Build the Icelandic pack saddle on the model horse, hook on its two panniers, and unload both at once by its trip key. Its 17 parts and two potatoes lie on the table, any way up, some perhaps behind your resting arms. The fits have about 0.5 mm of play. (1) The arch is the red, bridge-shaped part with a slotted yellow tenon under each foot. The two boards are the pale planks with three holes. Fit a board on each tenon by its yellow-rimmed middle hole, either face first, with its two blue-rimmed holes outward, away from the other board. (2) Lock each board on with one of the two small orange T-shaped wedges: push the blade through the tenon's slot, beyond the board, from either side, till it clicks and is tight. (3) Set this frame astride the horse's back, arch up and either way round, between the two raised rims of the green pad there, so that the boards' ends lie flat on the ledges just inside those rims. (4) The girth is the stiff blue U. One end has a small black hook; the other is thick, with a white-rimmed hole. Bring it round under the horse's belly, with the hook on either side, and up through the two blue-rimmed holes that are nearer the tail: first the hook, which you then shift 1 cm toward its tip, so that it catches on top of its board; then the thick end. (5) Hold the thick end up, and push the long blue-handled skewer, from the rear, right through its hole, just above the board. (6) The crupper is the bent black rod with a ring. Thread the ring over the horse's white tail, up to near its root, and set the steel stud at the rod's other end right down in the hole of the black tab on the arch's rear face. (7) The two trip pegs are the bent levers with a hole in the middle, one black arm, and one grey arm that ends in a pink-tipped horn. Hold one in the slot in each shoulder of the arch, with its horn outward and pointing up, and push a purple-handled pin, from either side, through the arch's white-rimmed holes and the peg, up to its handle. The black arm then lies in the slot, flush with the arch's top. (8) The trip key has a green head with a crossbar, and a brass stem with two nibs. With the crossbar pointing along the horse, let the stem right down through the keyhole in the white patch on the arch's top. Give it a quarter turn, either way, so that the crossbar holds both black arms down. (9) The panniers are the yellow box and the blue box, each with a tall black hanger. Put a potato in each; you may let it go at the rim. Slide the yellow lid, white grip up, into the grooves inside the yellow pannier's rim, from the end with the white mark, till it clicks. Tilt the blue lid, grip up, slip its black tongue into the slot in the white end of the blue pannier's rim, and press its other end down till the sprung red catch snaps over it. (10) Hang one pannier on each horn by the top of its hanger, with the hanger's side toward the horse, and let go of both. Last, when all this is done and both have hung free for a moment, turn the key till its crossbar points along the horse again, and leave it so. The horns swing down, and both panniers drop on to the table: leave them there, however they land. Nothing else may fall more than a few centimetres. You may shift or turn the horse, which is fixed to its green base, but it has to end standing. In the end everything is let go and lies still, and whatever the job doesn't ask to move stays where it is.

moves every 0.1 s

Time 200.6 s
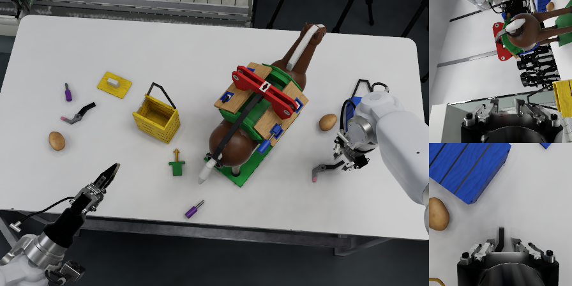C569 R579768336500600499553499415027e585634268 L446718320563481575497596527027e353663232

R499506501
R499507501
R499506500
R500502501500500500472
R500500501500500500472
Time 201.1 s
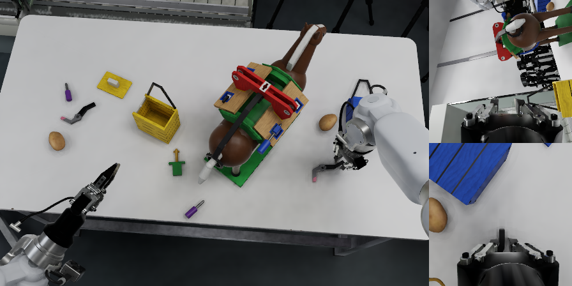C569 R580770336500600499553499415013e585636269 L446718320563481575497596527027e353663232

R499500501500499500483
R499500500500499500492
R499500500500500500492
R499500500500500500492
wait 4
R500490499
R500479500
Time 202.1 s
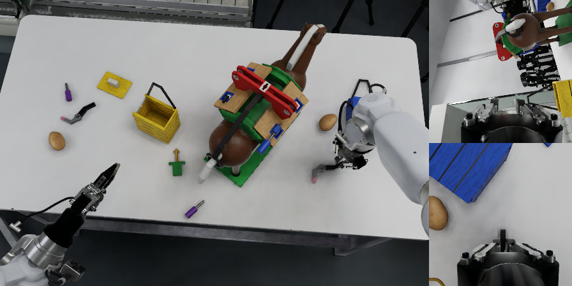C569 R579768336501600499554499416009e585634268 L446718320563481575497596527027e353663232

R501472502
R501473500
R502470495499506503492
R502466491499511505492
R504474494500509504492
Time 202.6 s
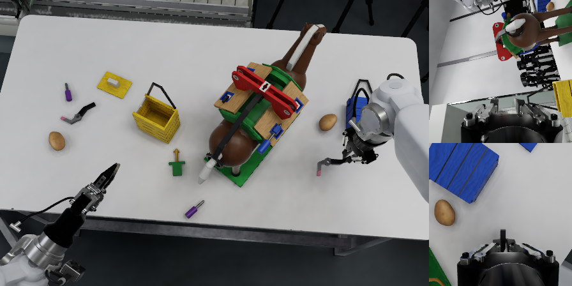C569 R579753335496600498546500411009e587627261 L446718320563481575497596527027e353663232

R499475493498509505492
R495471490496513506492
R497472495499511504492
R493473495498510505492
R487471490496512506492
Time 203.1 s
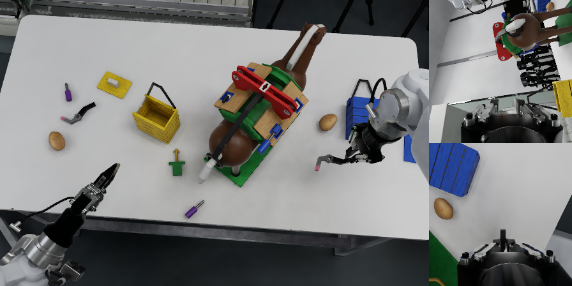C569 R575740330486599494528498404009e590623254 L446718320563481575497596527027e353663232

R489474495497510505492
R484475496497509505492
R481475493495511506492
R482475495496510505492
R475473495495511506492 L499488504506503505500
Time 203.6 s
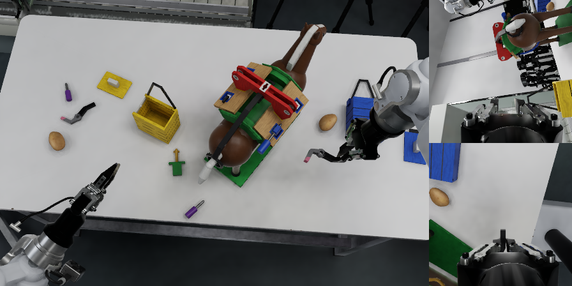C569 R566727326474596490510492401009e590620251 L446717320564481574496596528027e352662231

R465468492493513508492e490487497 L499477508511507511500
R465470495494511508492e487486498 L496475511511507511500e496494481
R472477496494509506492 L496478510510505509500e497497485
R474481495494509505492 L497481508509504508500
R484487498497505503492 L498488506506502505500
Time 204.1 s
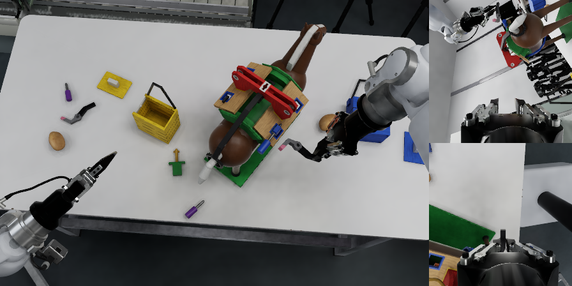C569 R550715324460591486493482402009e586615250 L446707323575480564485588544027e351659225

R481487497497505503492 L499489505506502505500
R473485496495507505492 L502487504507504507500
R467482495494507506492 L501484506509505509500
R481489497497504504492 L500490505506503506500
R480490497497504504492 L500491504505503505500
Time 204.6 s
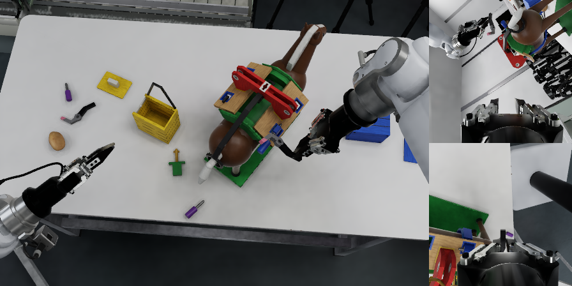C569 R538709322452586483485473405009e585614250 L447701325580482557480581555027e351657225

R472486497495507505492e492495501 L503489503507504507500
R467484497495507506492e491494501 L503485505509504509500
R481491498497504503492 L501490504506502506500
R481492498497504503492 L502491504506502505500
R471488498495506505492 L504491503508504507500
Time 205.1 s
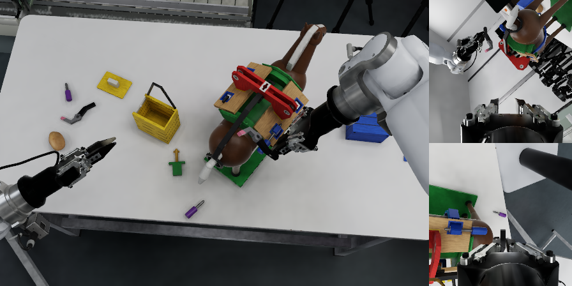C569 R524703321443580483478464409009e582612251 L449696326586484549475571566027e352654226

R465486496495506506492 L505487504509504509500
R479492498497504504492 L502491504506502506500
R479493497496503504492 L503492503506502506500
R471491499495506505492 L505492503508504508500
R465490498495506506492e501503503 L505488504509504508500
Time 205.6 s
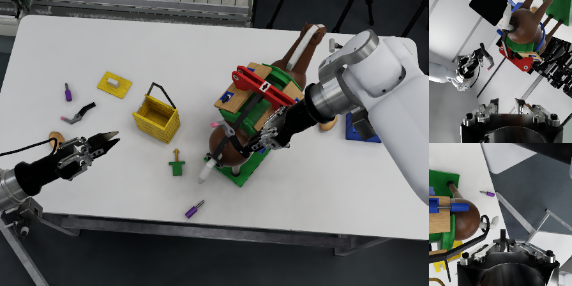C569 R509697321434573483473455415009e580612252 L451691327590489542471558576027e354649228

R479494497497503504492e502503502 L503492504506502505500
R478495498496504504492 L504493503506502506500
R470494500495506505492 L506493503508503508500
R464494497495506506492 L507490505510504509500
R480497498497503504492 L504494503506502505500
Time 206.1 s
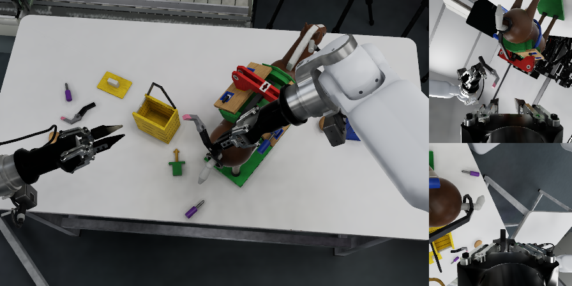C569 R495694321426565484470447421009e579613254 L454688328593495537469544584027e356645231

R480502498495504504492 L506494503507502506500
R472504502493507505492e486499509 L509495503510503509500e508485509
R472506499493505504492e482497509 L509492505510503508500
R488505500497502501492 L510494505510504510500
R500503501 L513495506513504512500
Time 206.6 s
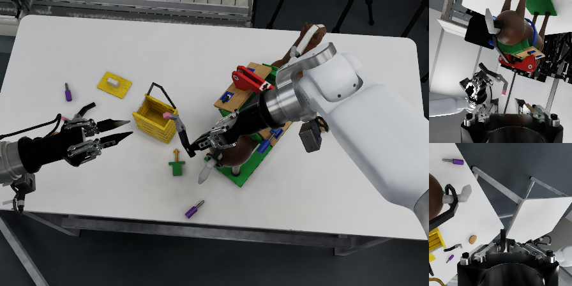C569 R485695321421559484469439428009e575613257 L459686329595503531469524592027e360639235

R502500501 L515493507514504512500
Re491493498 L513495505511504511500
Re489492498 L511496505509503508500
L509497504508502506500
L507500503506501506500e500500501
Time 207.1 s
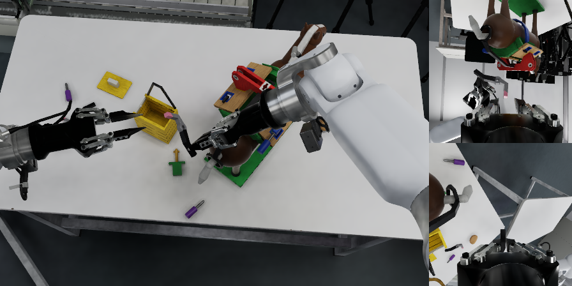C569 R486696321421559484468439428009e573611257 L465684331595512527472502596027e365632239

L507500503505501505500e499503500
L508497502505502504500
Re489493499 L508500502505502504500
Re488493499 L506499503505501504500
L502500502502500502500e498503500
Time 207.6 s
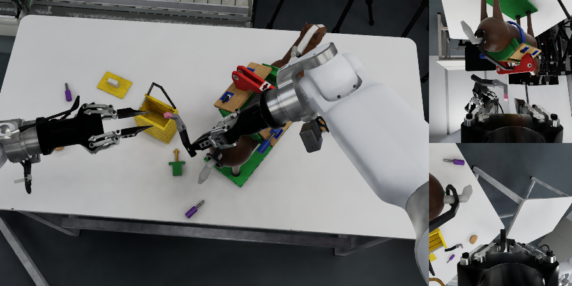C569 R486696321421559484468439428009e570610257 L468684332595517526475493596027e365632239

Le496505498
hold
hold
hold
hold
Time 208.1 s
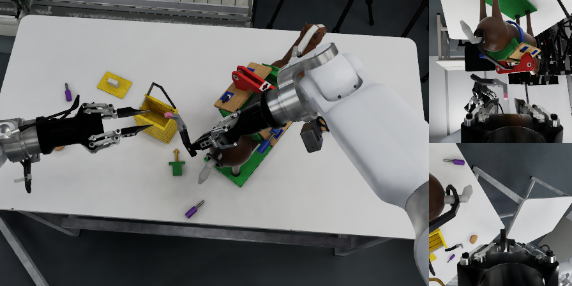C569 R486696321421559484468439428009e570610257 L468684332595517527474492596027e365633239

hold
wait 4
L509501502500501501500
L517502504499502501500
L518501505
L514502505499501501500
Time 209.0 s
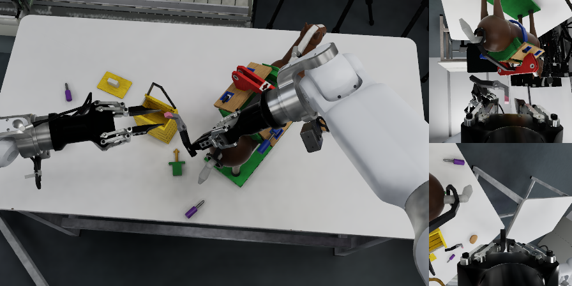C569 R486695321421559484468439428009e570609257 L474685333595518524476493597027e367631243

L511501503
L509500503e499506504
L507501503e497508503
L506500502
L506500502
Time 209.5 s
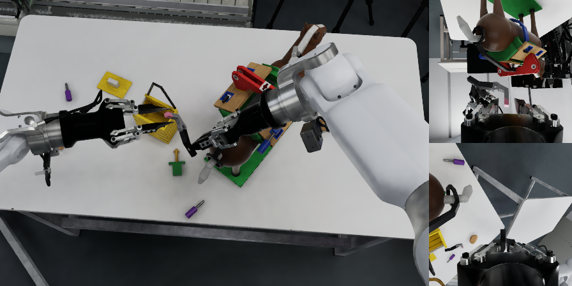C569 R486695321421559484468439428009e570609257 L478686335595519524477494597027e368632246

L507501502
L506501501
L503500500500500500473
L501499500500500500473e497504499
L501499500500500500483e497504499
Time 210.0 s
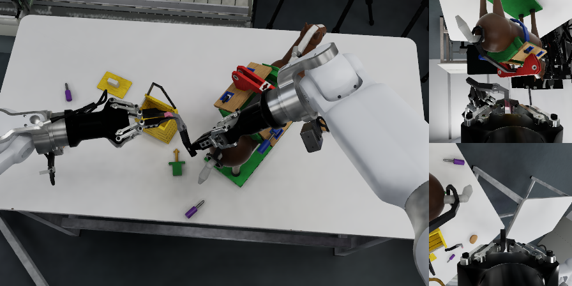C569 R486695321421559484468439428009e570609257 L480686335595520524477494597008e369633247

L501498500500500500493
L501499500500500500493
L500499500500500500493
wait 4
R500501500500500500519
R500501500500500500519
R500501500500500500515
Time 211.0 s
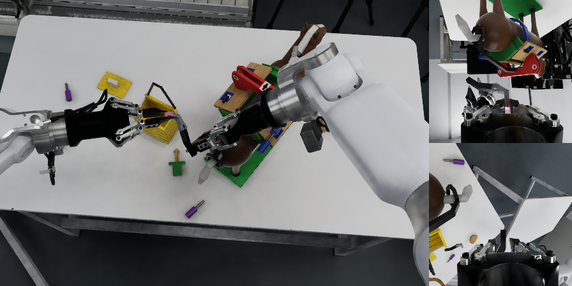C569 R486695321421559484468439428024e570609257 L480686335595520524477494597008e369633247

hold
hold
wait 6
R508493502
R517486504
R523481508
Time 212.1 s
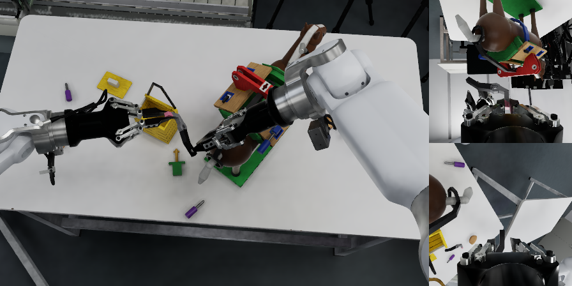C569 R490693321421559484469438428026e571609256 L480686335595520524477494597008e369633247

R523481508
R514488506 L495498514494497498493
R505495504 L489496528487494496493e503504510
L491497523491496497493
L493495522491495497493
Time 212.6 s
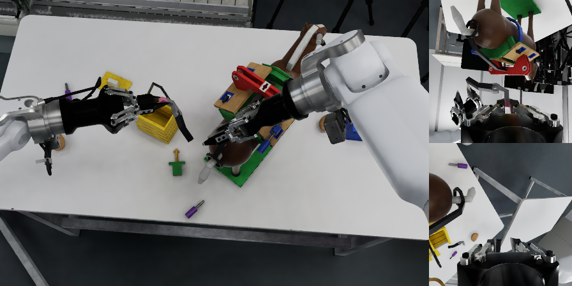C569 R494689323421559484469439428026e573609254 L477685343594519527471508595008e369634249

L493494526487493496493
L495491530486491495493
L497491529486490495493
L503490527486490496493
L507490526486490496493
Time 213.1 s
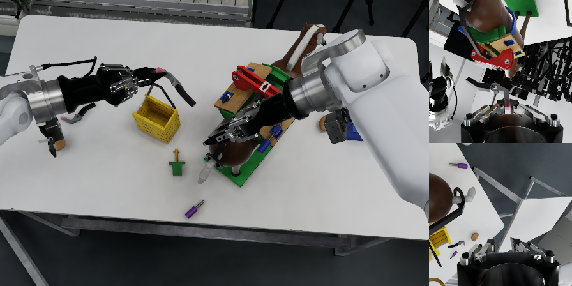C569 R494689323421559484468439428026e573609254 L475681358590520538457535583008e373632253

L516490524486490497493
L522490524486491498493
L530494519487495500493e526483518
L533500518488497501493e530485521
L530504516490498501493
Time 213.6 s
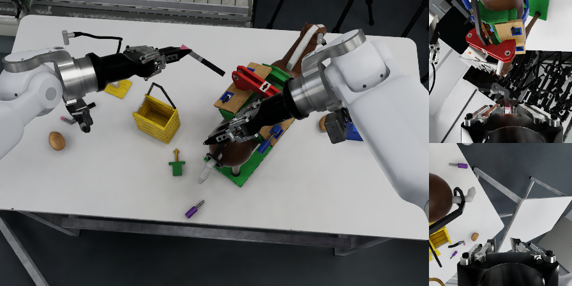C569 R494689323421559484468439428026e573609254 L488679368585529543448554566008e384627260

L529509514491500501493
L530515513491502501493
L531516513491502500493
L519510509495501500493
L514510506497502500493
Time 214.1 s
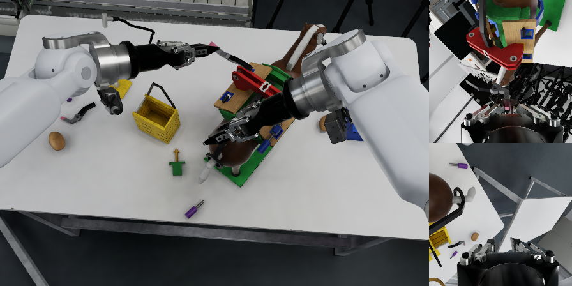C569 R494689323421559484468439428026e573609254 L501685373586536537449562559008e395628270

L515513506496503500493
L517515504496503500493
L513511504497502499493
L508506503
L504507502
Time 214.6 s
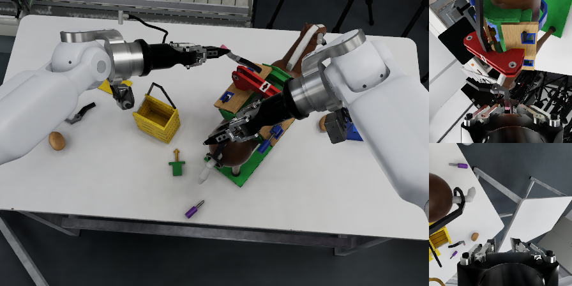C569 R494689323421559484468439428026e573609254 L506691375587537532451565558008e400631275

L502508500
L502509500
L502509499
L502509499
L501509499
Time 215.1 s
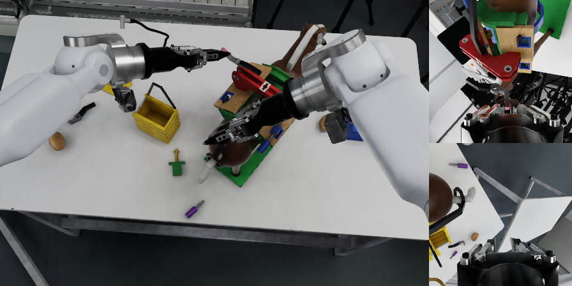C569 R494689323421559484468439428026e573609254 L506694375587536532451565558008e400633276

L502507498
L502504499e505498502
L502502499e505497501
hold
hold
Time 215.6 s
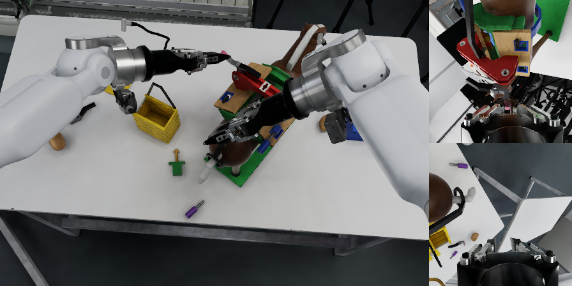C569 R495689323421559484468439428026e573609254 L506696375587537532451565558008e401633277

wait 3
R500502498e500500500
R498506493500497498500e499500501
R495513485501493495500e498501503
R491518478501489493500e496502505
R491523473502486492500e495503507
R492526469503483491500e494503508
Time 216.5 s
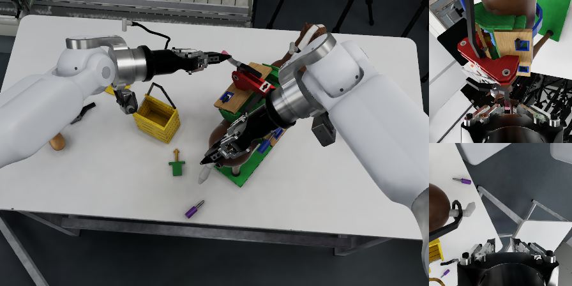C569 R493697314433569474474445421026e571609256 L507696375587537532451566558008e401633277

R493528466503481490500e493504508
R494529465504479489500e492504509
R496529466506477488500e492505510
R498528469508475488500e491505510
R500526473509475489500e490505510
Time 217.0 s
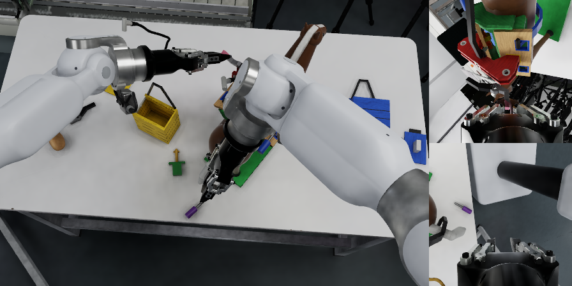C569 R492712299464585462498459409026e567612261 L507696375587537532451566558008e401633277

R500524478510474489500e490506511
R500522485511473490500e490507511
R497518490512474491500e490508511
R496514495513475492500e491507510
R492510499513475494500e491507510
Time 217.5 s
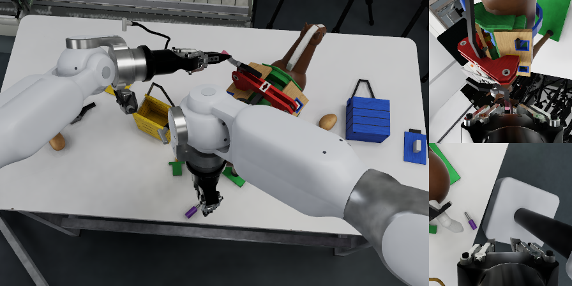C569 R492721296497597475534478409026e562615266 L507696375587537532451566558008e401633277

R489507503513477495500e491507509
R486504506513479496500e491507509
R484502506513480497500e492507508
R484500506511482498500e494506507
R484498505509485499500e494505506
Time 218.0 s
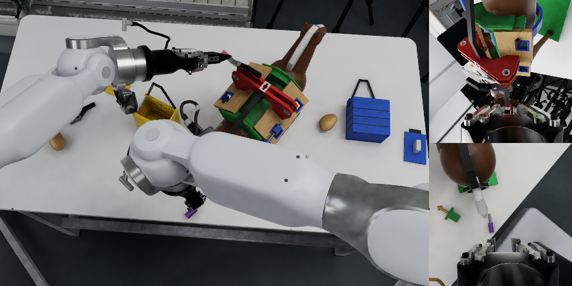C569 R486722301509600500563494423026e558618270 L507696375587537532451566558008e401633277

R485497504508489500500e496504505
R488498502506492500500e497504504
R492499500503495500500e498503503
R496500499e499501501
R499501499
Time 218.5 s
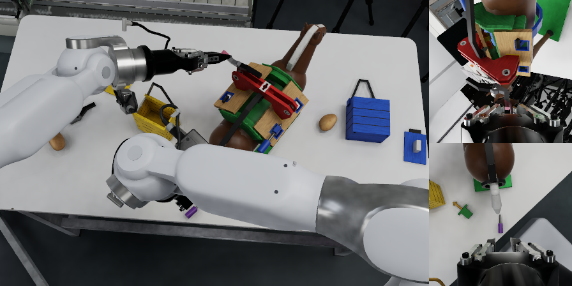C569 R482721303509599509571500429026e557619271 L507696375587537532451566558008e401633277

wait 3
R500516499500499500506
R500531499500499500506
R502531497499500499505
R501530498
R500533500
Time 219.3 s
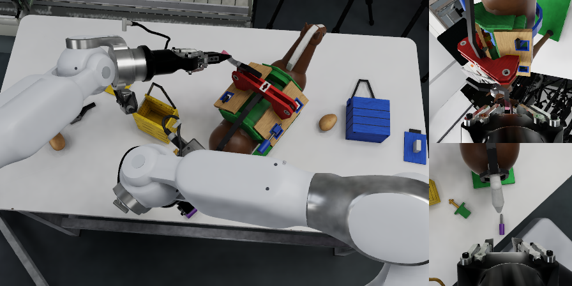C569 R481734303509599509571500429032e555624276 L507696375587537532451566558008e401633277

R501531497e494511508
R501530498
R500530499
R502530498
R501517499
